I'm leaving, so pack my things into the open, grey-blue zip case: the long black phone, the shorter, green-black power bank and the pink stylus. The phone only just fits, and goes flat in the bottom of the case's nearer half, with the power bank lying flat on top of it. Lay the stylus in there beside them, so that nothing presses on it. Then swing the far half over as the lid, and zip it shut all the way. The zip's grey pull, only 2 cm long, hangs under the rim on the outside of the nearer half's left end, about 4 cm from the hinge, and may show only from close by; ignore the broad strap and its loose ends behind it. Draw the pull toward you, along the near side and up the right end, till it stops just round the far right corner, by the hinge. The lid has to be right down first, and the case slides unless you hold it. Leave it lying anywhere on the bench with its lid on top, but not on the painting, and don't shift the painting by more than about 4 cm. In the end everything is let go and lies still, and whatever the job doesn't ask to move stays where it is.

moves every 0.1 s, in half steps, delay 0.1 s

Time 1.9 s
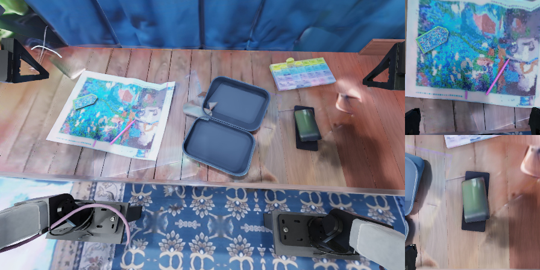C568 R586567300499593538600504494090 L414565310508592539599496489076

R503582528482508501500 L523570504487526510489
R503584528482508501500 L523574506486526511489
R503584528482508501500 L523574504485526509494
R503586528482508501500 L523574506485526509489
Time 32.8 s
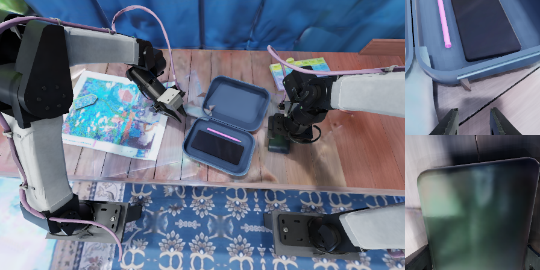C568 R560629297499600498598501480065 L481623312562561450440496420022

R476398500504452501490
R468402493502446502490
R463420484500444500490
R456432481498442500490
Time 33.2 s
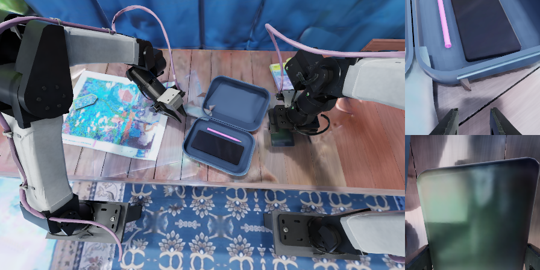C568 R556618298498600500600502500065 L481623312562561450440496420022

R448446478498442500490
R440452482500442500490
R435462484502444502490
R429468485505446503490
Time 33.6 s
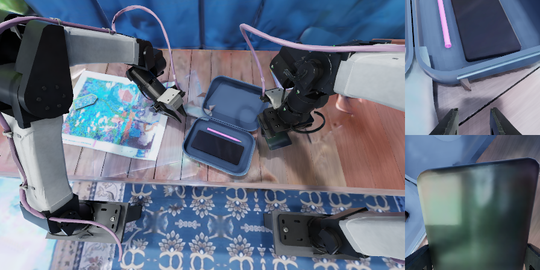C568 R549613295499600497596502529065 L481623312562561450440496420022

R427476486505446503490
R423482486502446502490
R421486489502446502490
R419490489500446502490
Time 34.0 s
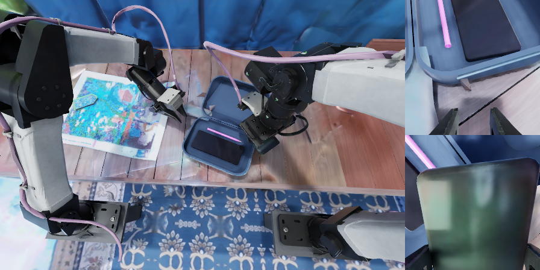C568 R538612292499600498584502555065 L481623312562561450440496420022

R421490489502446502490
R421490491503448504490
R444486495503462504490
R451488498503468504490
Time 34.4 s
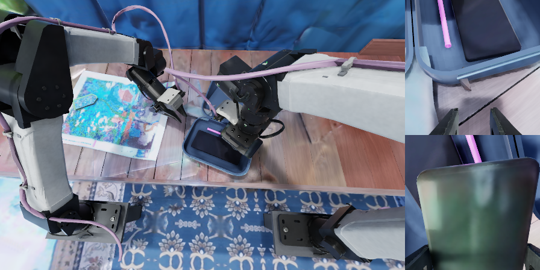C568 R527613289500600497566502575065 L481623312562561450440496420022

R453486500503470504490
R451486498503470504490
R455486497503472504490
R463486498502478502490
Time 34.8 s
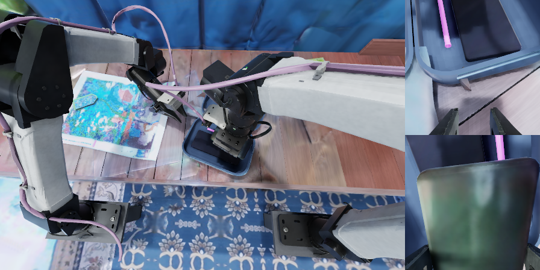C568 R521614289500600497555502584065 L481623312562561450440496420022

R470486501502482502490
R471486499502482502490
R473486498502484502490
R475486498502484502490
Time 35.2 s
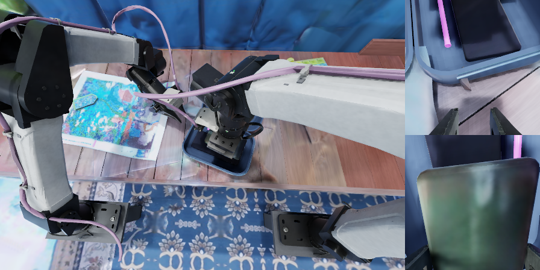C568 R517614288500600497547502588065 L481623312561561450440496420022

R473484498500484502490
R480484499500488502490
R484484501500492502490
R492484499502494502490
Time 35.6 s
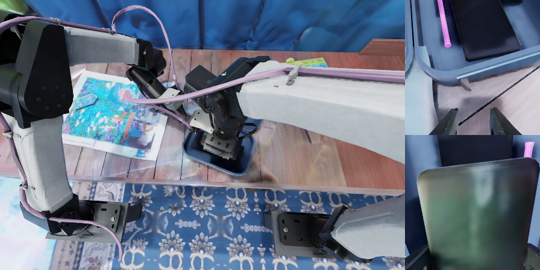C568 R515614288500600497542502591065 L481623312561561450440496420022

R492484499
R492484499
R492484499
R494484501
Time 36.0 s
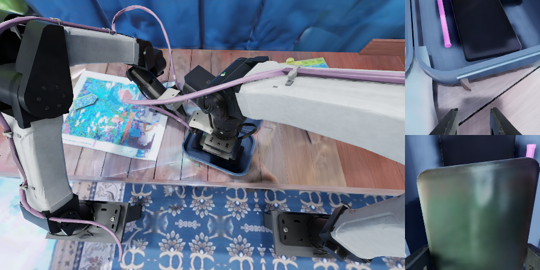C568 R514614288500600497541502591065 L481623312561561450440496420022

R496488501
R500492500
R500494500
R500494500
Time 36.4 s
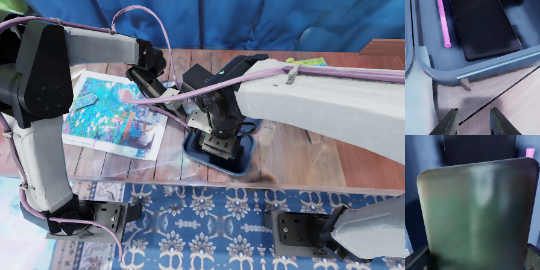C568 R514613288500600498540502592065 L481623312561561450440496420022

R500494500
R498494502
R498494502
R498496502
R498496502
R500496502
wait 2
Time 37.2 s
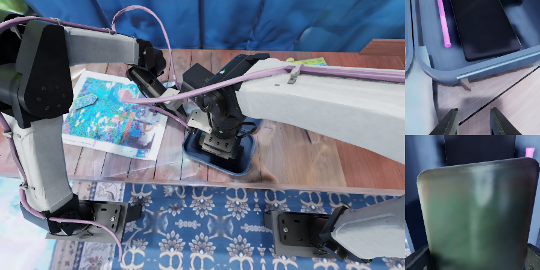C568 R514612288500600498540502592065 L481623312561561450440496420022

hold
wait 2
R502526500
R502552500
R504576497
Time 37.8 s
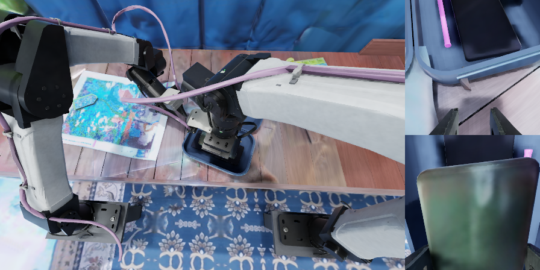C568 R513613288499600499540502592065 L481623312561561450440496420022

R506590497
R502586500
R500578502
R498556502
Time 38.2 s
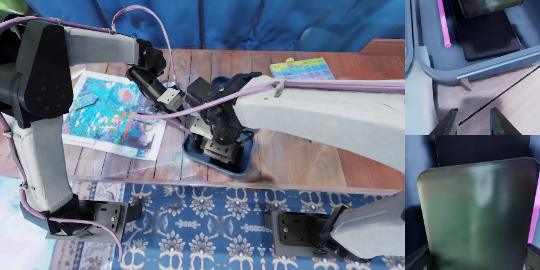C568 R514622288499600499540502592065 L481623312561561450440496420022

R500538502
R504530499498500498514
R507528495495500497512
R511500492493504497509
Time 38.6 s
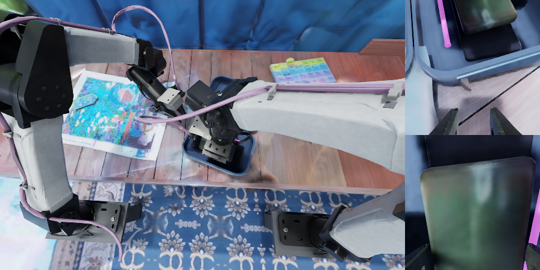C568 R513624289497600501539501592072 L481623312561561450440496420022

R513472492492506499500
R519450495487518508500
R521428503485530517500
R528426508482540527500
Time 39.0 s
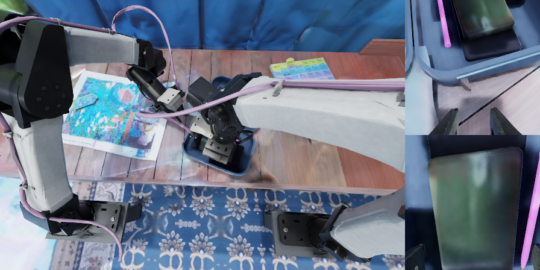C568 R514620289496600499542503591077 L481623312561561450440496420022

R529436505479542530500
R535456504477542532500
R537468506475540534500
R544482509478540538500
